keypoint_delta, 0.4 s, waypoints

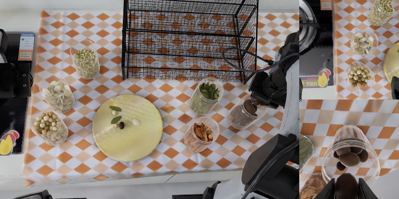R 358 714 293, 2 100 3, 88 0 -47, 26. L -273 579 268, 0 90 44, 100 -2 3, 98. Camera 878, 7 93 37, 100 -7 0

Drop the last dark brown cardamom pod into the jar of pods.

R492496499492499503508499495 L500500500504500500495500500
